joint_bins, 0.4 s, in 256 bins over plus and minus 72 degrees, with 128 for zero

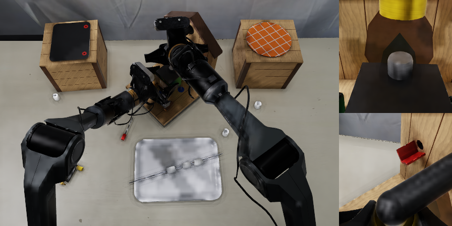R joints 35 127 -120 -20 48 33, 516 2 223, 71 14 -69, 20 -98 0, 28. L joints -18 128 -71 42 -44 -26, 503 22 102, 66 -71 -26, -73 -68 0, 78. Camera 4 6 852, 45 0 -89, 0 -100 -1

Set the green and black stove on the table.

128 128 128 128 128 128 51 128 128 128 129 129 127 135
